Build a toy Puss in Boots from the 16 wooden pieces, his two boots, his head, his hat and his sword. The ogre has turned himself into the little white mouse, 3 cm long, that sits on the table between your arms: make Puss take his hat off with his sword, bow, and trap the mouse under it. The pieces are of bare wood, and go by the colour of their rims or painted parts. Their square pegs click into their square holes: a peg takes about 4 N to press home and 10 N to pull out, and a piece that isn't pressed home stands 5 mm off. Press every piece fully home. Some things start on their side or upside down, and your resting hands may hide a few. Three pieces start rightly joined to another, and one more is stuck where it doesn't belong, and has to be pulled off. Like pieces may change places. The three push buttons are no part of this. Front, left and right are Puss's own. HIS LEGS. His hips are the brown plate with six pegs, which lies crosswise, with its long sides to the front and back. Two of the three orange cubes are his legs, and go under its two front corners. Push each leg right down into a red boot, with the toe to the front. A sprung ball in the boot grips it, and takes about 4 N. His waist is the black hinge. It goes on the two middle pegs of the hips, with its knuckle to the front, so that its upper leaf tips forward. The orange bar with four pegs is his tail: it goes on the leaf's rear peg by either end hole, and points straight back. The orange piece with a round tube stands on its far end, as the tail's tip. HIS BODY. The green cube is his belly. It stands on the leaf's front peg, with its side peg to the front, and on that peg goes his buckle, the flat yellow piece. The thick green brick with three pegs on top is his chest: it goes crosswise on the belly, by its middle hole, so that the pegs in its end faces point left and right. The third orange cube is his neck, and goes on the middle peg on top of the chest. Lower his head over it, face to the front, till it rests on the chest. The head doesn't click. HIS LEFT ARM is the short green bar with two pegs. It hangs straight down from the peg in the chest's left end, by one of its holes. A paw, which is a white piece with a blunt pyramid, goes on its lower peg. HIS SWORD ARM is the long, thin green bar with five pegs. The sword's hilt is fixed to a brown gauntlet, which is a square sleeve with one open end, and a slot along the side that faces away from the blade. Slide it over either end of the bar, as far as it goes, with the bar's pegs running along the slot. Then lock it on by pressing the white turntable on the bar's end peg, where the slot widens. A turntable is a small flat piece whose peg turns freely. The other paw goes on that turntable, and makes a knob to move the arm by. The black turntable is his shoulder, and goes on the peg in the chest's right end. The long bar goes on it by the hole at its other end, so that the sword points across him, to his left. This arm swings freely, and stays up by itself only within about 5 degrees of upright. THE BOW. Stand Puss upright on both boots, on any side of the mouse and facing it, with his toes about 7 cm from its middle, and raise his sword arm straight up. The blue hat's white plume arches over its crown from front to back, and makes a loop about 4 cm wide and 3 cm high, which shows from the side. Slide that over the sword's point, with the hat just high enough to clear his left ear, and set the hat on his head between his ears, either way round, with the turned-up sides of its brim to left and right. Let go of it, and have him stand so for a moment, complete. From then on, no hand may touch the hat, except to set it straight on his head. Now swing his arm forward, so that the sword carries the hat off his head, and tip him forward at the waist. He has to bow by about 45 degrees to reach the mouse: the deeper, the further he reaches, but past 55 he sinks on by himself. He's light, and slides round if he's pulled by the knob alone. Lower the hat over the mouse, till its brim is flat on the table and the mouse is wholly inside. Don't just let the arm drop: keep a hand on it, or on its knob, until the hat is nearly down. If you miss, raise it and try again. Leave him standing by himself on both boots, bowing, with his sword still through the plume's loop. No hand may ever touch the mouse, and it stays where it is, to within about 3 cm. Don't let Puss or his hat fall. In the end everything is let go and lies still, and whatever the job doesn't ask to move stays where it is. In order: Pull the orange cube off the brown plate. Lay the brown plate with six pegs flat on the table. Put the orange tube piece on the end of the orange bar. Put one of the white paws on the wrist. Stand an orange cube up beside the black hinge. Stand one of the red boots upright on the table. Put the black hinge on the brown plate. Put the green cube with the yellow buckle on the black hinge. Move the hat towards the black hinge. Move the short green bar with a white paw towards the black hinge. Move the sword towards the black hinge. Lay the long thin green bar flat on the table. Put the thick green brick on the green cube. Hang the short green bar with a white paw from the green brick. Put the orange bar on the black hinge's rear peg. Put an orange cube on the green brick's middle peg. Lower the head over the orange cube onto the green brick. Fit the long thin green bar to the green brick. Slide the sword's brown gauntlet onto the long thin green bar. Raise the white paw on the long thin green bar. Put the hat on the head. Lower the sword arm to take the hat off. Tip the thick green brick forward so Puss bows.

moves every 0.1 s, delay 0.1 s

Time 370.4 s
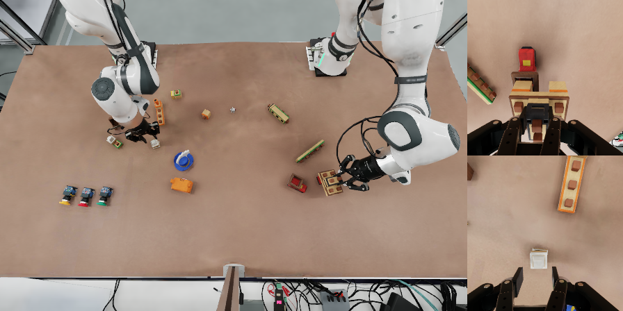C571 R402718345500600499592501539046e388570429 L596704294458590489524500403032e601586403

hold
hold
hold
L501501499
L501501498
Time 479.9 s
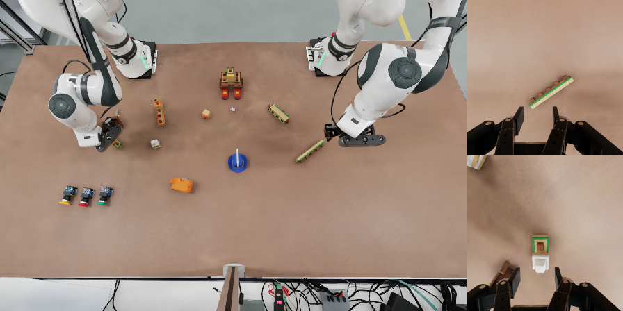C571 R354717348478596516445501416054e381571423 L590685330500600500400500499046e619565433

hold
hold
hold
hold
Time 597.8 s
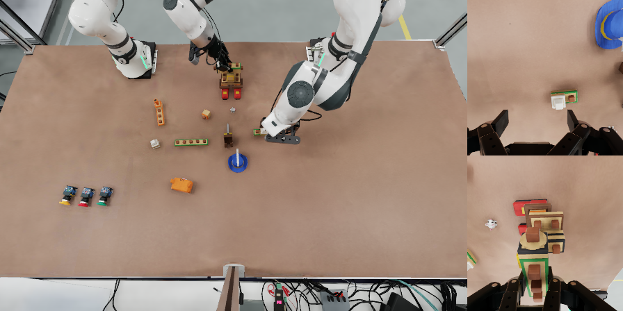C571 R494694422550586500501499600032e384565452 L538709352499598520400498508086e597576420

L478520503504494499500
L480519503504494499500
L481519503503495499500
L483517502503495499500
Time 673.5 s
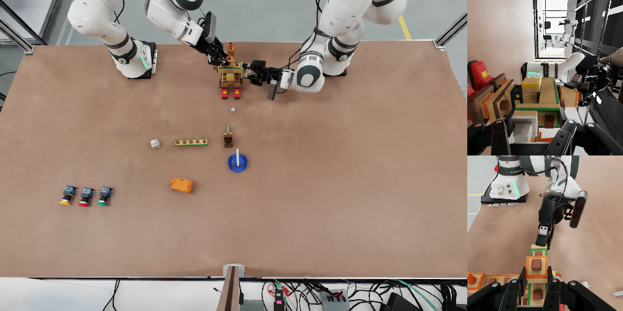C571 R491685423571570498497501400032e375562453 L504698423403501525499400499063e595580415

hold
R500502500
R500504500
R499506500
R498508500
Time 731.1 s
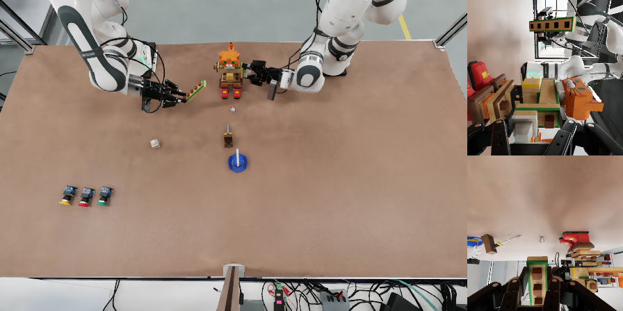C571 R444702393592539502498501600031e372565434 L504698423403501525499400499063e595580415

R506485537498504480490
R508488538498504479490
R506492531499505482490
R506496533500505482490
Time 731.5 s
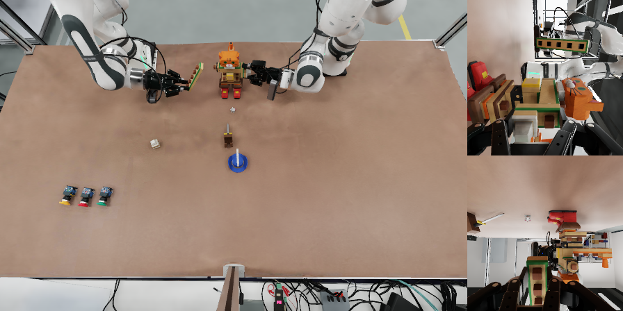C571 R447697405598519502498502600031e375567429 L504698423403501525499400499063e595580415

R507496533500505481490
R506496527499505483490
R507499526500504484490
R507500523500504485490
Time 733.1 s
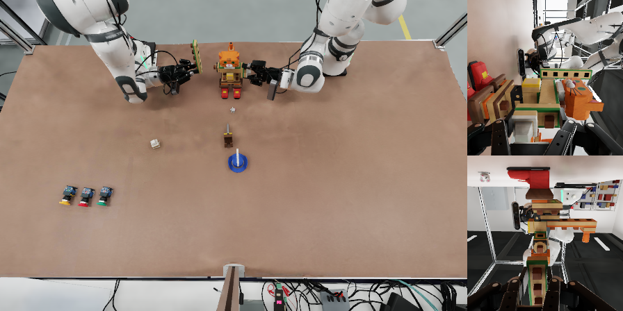C571 R456695424597475498502502600031e397599396 L504698423403501525499400499063e595580415

R497493502
R497492502
R497493502
R498495502
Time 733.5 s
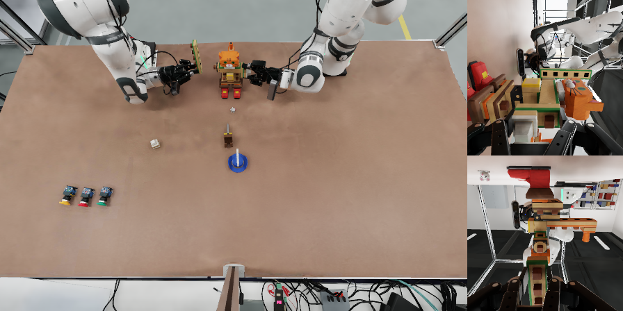C571 R456694424596473498503503600031e397600395 L504698423403501525499400499063e595580415

R498496502
R498497502
R499498502
R500498501
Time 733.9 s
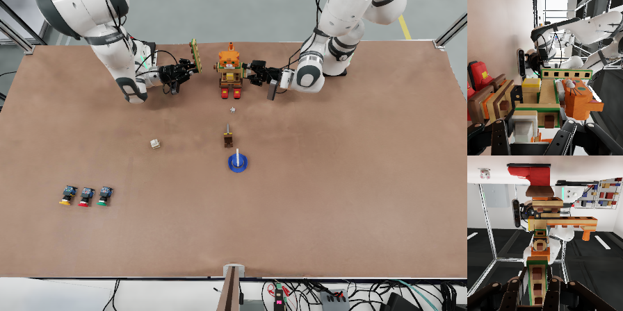C571 R455694425596473497503502600031e397600395 L504698423403501525499400499063e595580415

hold
hold
R501498499
R501498499
R501498499
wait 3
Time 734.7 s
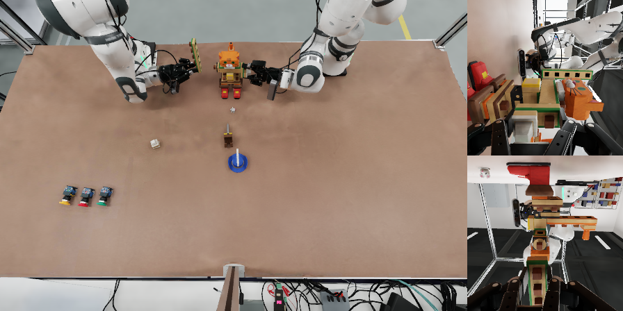C571 R455693425596473497504503600031e396600395 L504698423403501525499400499063e595580415

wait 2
R500502500
R500502500
R510501499502500500490
R518500499503500500490
R524499498504500500490
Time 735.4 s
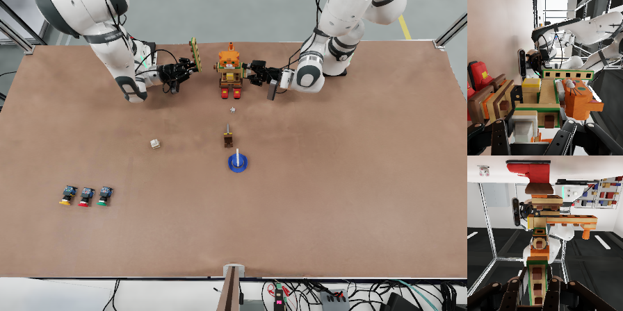C571 R457693425596473497504502600031e397599396 L504698423403501525499400499063e595580415

R525499499504499500490
R520500498503499500490
R518502497
R516503496
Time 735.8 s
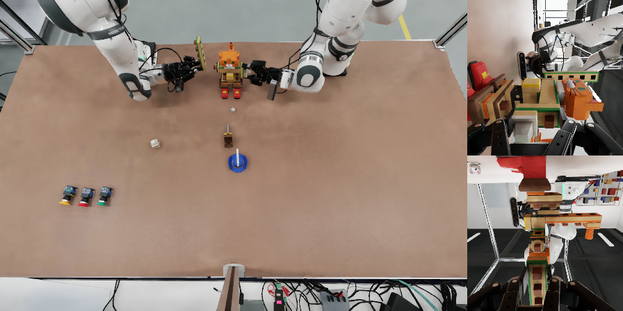C571 R462691425596472496504499600031e397598397 L504698423403501525499400499063e595580415

R516505497
R515505497
R515505497e501500500
R514505497e501500500
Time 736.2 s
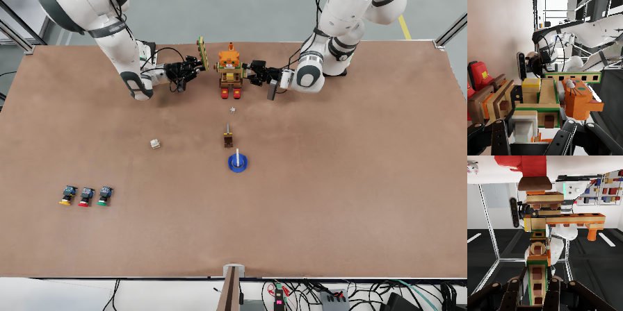C571 R464691425596472495504499600031e398597398 L504698423403501525499400499063e595580415

R513504497
R511504495
R509504494
R507504494
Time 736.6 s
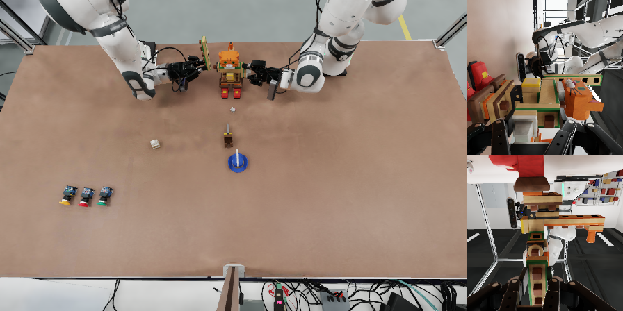C571 R466691426596472496504499600031e398597398 L504698423403501525499400499063e595580415

R506504494
R506504494
R506504494
R505503495
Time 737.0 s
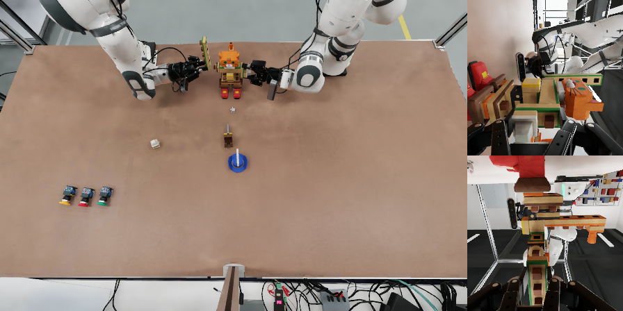C571 R467692425596472496504499600031e398597398 L504698423403501525499400499063e595580415

R504502497
R502502499
hold
hold
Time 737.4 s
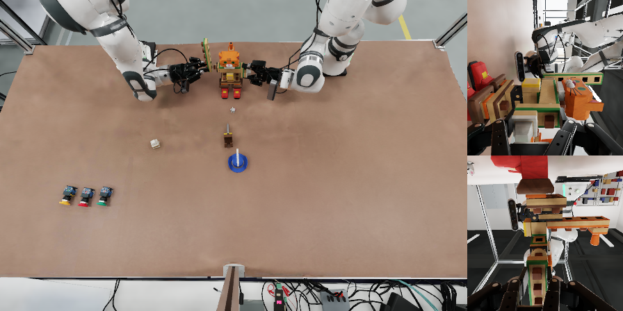C571 R468692424596472496503499600031e398597398 L504698423403501525499400499063e595580415

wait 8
R501502501
R503503501
R503503501
R503502502
R503502501
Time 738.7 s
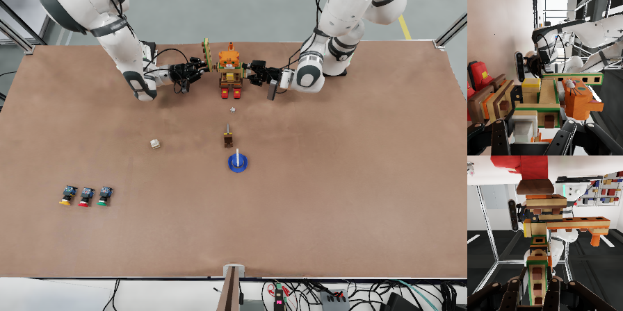C571 R469692424596473496504498600031e398597398 L504698423403501525499400499063e595580415

R502502501
R502502501
R501502501
R501502501
R501502500
R501502500
R502501500
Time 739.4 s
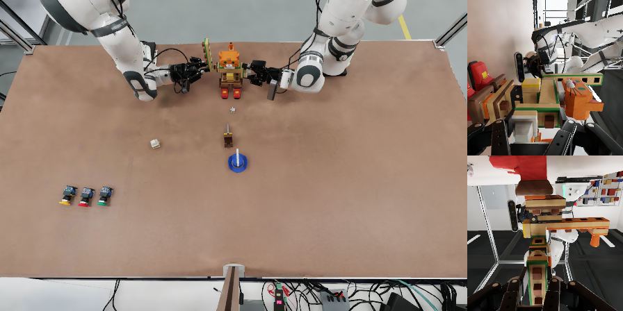C571 R469693424596473496504498600031e398597398 L504698423403501525499400499063e595580415

hold
hold
hold
hold
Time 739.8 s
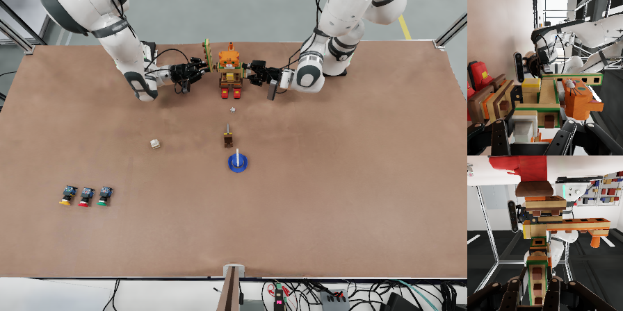C571 R469693424596472496504498600031e399598398 L504698423403501525499400499063e595580415

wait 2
R501500501
R502500501
R503500501
R503500501
R503500501
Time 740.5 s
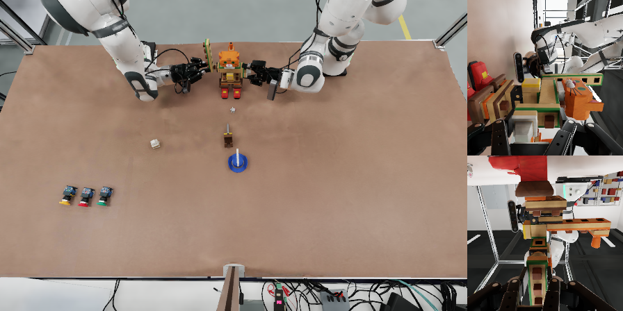C571 R470693424596472496504498600031e399598398 L504698423403501525499400499063e595580415

R504500500
R504500500 L499500500
R503500500
R503500500
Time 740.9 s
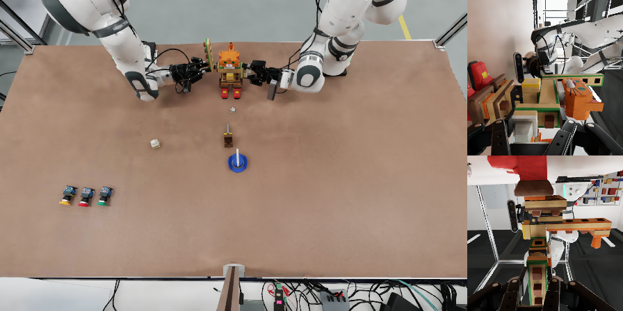C571 R470693424596472496504498600031e399598398 L504698423403501525499400499063e595580415

hold
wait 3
R502501500 L498500500
R504500500 L496500500
R507499500 L496500500
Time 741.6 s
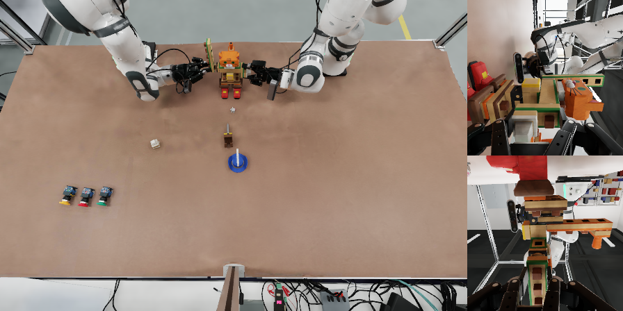C571 R471693424596472496504498600031e399597399 L504698423403501525499400499063e595580415

R509498500 L495500500
R513496500 L491500501
R516494499 L486500501
R514494499 L486500501
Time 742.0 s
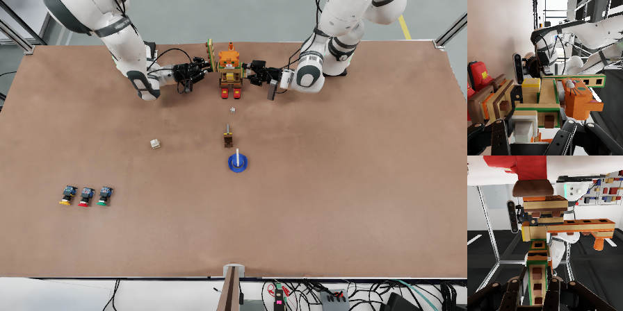C571 R473693424596472495505497600031e400597399 L504698423403501525499400499064e595580415

R513494499 L486500501
R513494499 L486500501
R513494499 L486500501
R513494499 L486500501
R513494499 L486500501
R508496499 L491500501
R504498499 L495500501
R501499499 L498500500
R498500499 L500500500
R495500500 L502500500
R492500500e493501495 L505500500
R490500500e492501494 L506500500
R490500500 L506500500
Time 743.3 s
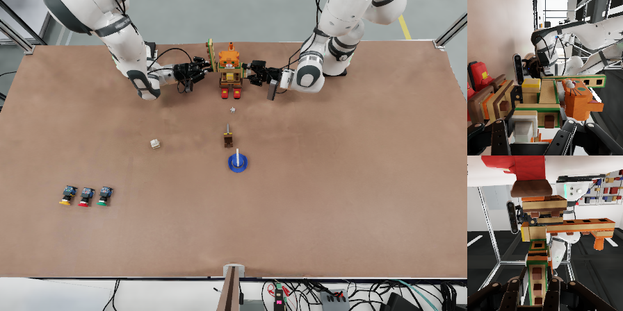C571 R473693424596472494505497600031e400597399 L504698423403501525499400499063e595580415

R490500500 L506500500
R491500500 L505500500
R492500500 L503500500
R492500500 L503500500
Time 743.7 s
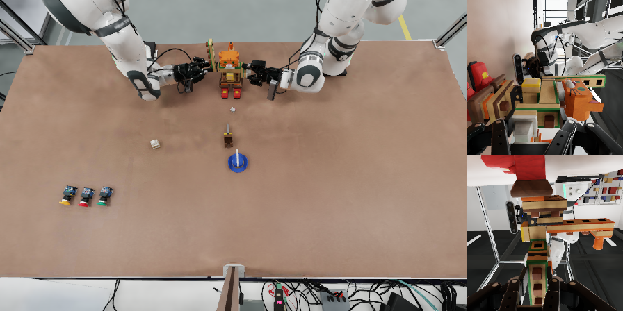C571 R473693424596472496503497600031e399597399 L504698423403501525499400499063e595580415

R493500500 L503500500
R493500500 L504500501
R493500500 L504500501
R493500500 L504500501
R493500500 L504500501
R493500500 L504500501
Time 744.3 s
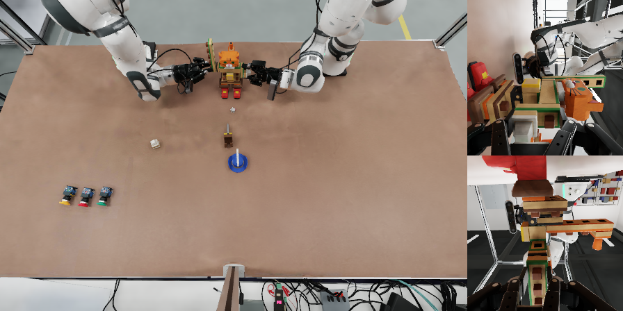C571 R472693424596472497503498600031e399597398 L504698423403501525499400499063e595580415

R493500500 L504500501
R493500500 L504500501
R493500500 L504500501
R493500500 L504500501
R493500500 L504500501
R493500500 L504500501
R496500500 L502502501
R499500500 L501503501
R500500500 L500503501
R500500500500501500514 L500503501
R500500500500501500513 L500503501
R500500500500501500513 L500503501
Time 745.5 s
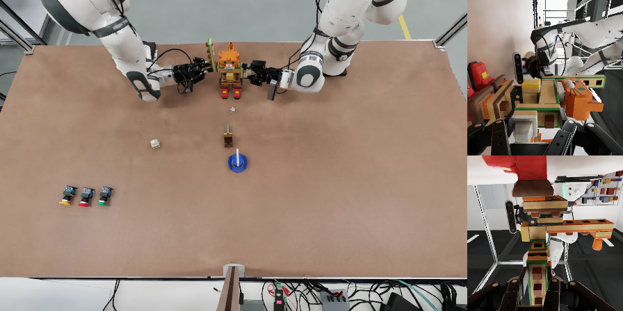C571 R472693424596472497503498600037e399597398 L504698423403501525499400499063e595580415

R500500500500501500507 L500503501
L500503501
L500503501
L500503501
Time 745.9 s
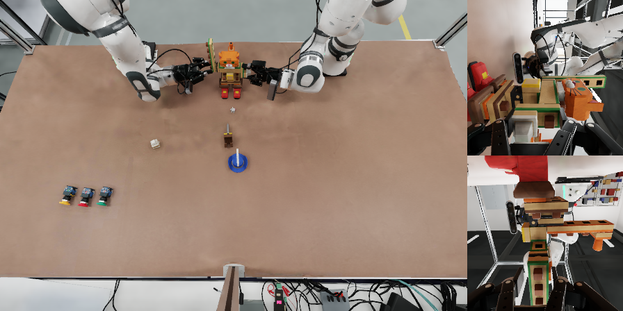C571 R472693424596473497503498600044e398597398 L504698423403501525499400499063e595580415

L500503501
L500503501
L500503501
L500503501
R503499499500500503500 L500503500
R506499498500500506500 L500503500
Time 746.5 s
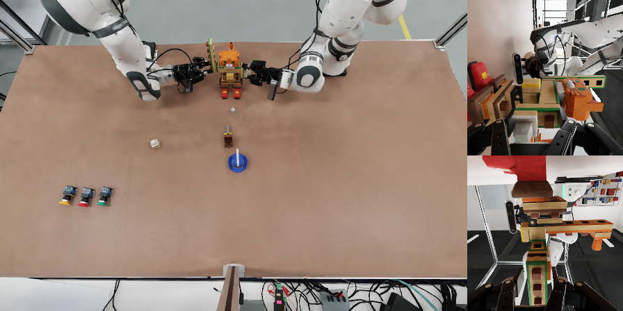C571 R472693425596472496503498600044e398597398 L504698423403500525500400499063e594580414

R508500498500500508500 L500503500
R508496498500499509500 L500503500
R507493498501498508500 L500503500
R505490497501498506500 L500503500
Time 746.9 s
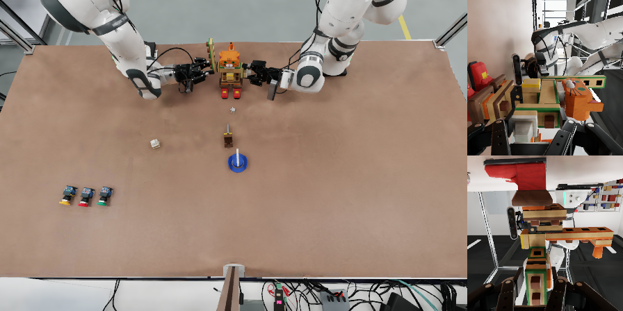C571 R475695425598479495504499600044e398595400 L504698423403500525500400499063e594580414

R502490497501498504500 L500503500
R501491497501499503460 L500503500
R501493496501499503460 L500503500
R501494497501499502460 L500503500
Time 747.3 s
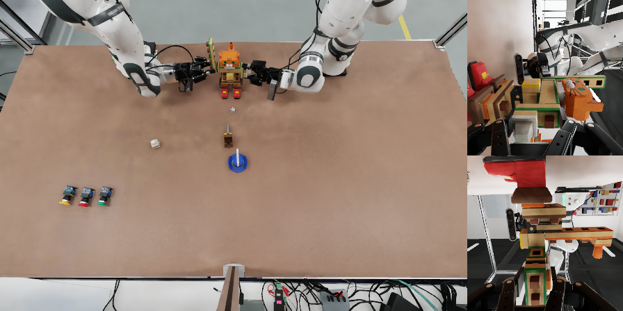C571 R475694425598481496504499600032e397591403 L504698423403500525500400499063e594580414

R501494498501498502469e494487510 L500503500
R501494498500499501469 L500503500
R501494498500499501469 L500502500
R501495498 L500502500
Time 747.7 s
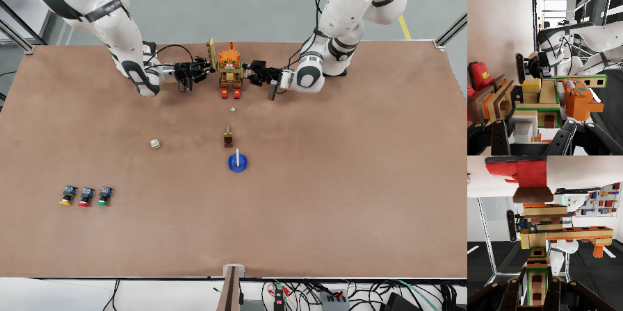C571 R475694425599483497503498600032e396589404 L504698423403500525500400499063e594580414

R501495499 L499502500
R501496499 L499502500
R501496499
R501496499
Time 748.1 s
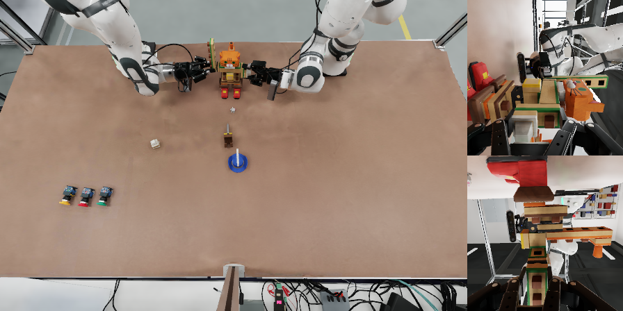C571 R475693424599484497503498600032e395588405 L504698423403500525500400499063e594580414

R501496499
R501496499
R501496499
R501496499
R501496499
R501496499
R501497499
R501497499
R501497499
R501497499
R501497500
R501497500
R501497500
R501498500 L499502501
R501498500 L499502501
R502498500 L499502501
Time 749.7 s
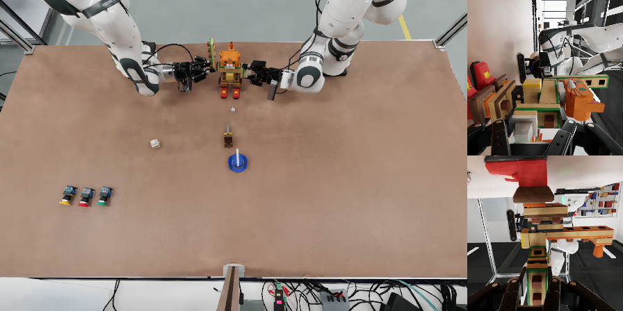C571 R475693424599483497503497600032e395588405 L504698423403500525500400499063e594580414

R502499500 L499502501
L499503501
L499503501
L499503501
L499503501
L499503501
L499503501
L499503502
L499503502
L498503502
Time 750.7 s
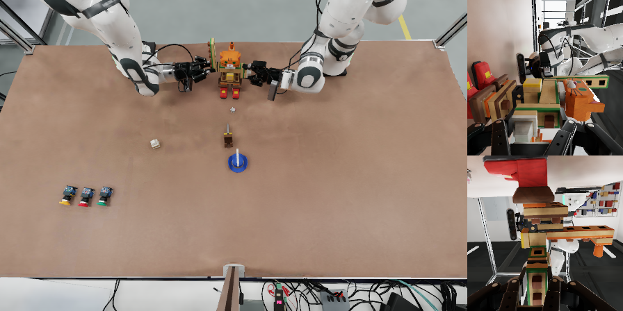C571 R475693424598483497503498600032e395589404 L505698423403500525500400499063e595580414

R497503501498500498490 L497501501499501497490
R493507500496500496490 L495500501499500496490
R493507499496500496490 L495500500499500496490
R494508499498500497490 L495500500499500496490
R494508499 L495500500499500496515
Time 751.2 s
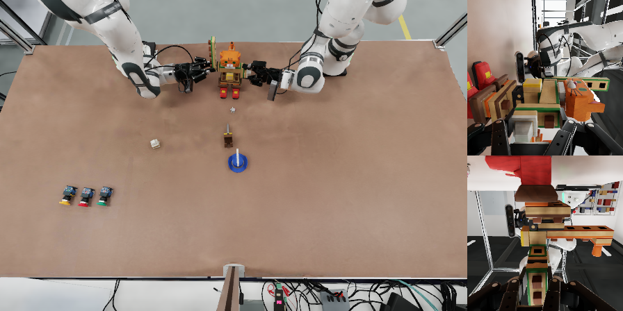C571 R475693424597478499502502600032e396591402 L504698422403500525500400499063e594580414

R495508500 L496499501500500496515
R494508500 L496499501500500496515
R494510500501501504490 L495496501500500498509
R493513502501501505490 L493489500
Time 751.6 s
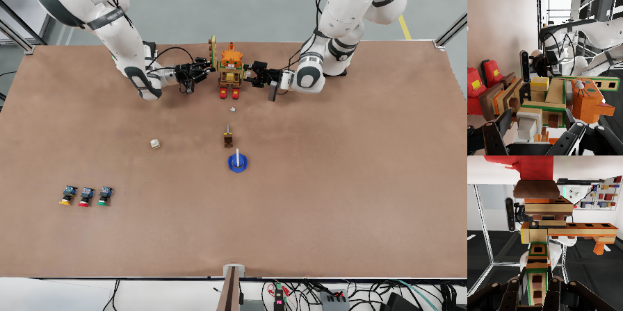C571 R475691423597474499502502600032e397593401 L505701423403504525496400500079e594580414

R493513502501501505490 L493489500
R494512502501501505490 L495489500
R496511502501500504490 L497490500
R497510501500500504490 L499490499
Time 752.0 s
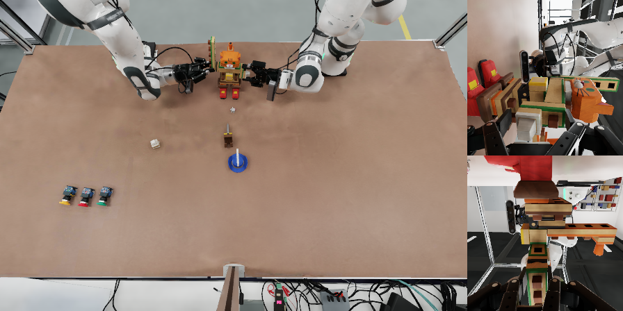C571 R474692424597476498503502600032e397593400 L503699423403504526496400500078e594579415

R499508501500500503490 L501493498
R500508501500500503490 L502495498
R500507501 L509497498
R501506501 L515498497
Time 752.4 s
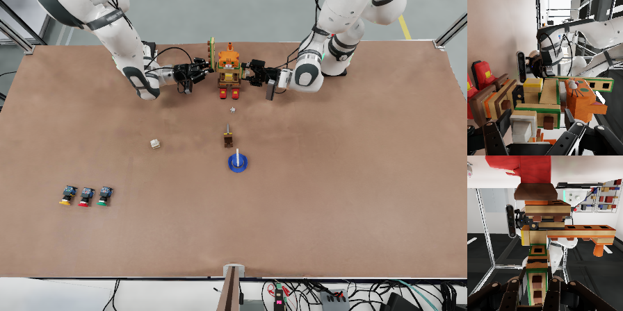C571 R473693424597477498503502600032e396593400 L502698423403504526496400500078e595578416

R501505500 L529498493
R501504500 L542497489
R502503500 L545495489
R502503500 L540495486498499495483
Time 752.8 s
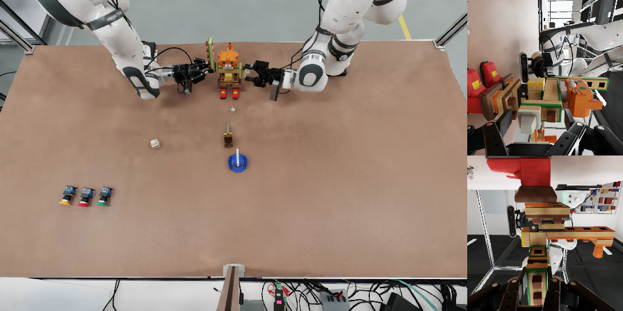C571 R473694424598478498503502600032e396593400 L510699420403505524495400499078e598577417

R502503500 L531496483496499487483
R502502500 L519496480494499481484
R502502500 L510494476493499477500
R502501500 L501493473492498477500
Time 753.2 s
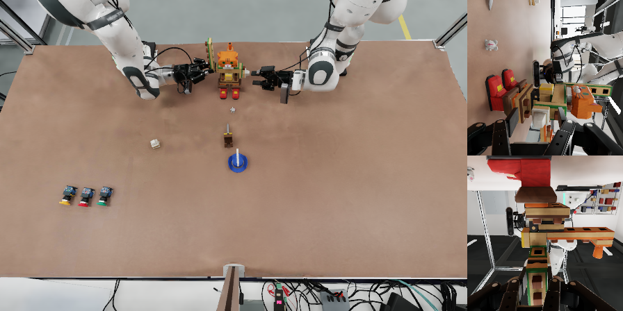C571 R473694424598478497503502600032e397593401 L517701412404522520478402502061e604571425

R502501500 L494494472492497476500
Re496501497 L488498469492496477500
Re495501496 L483502465492496477500
L479505461492495477500
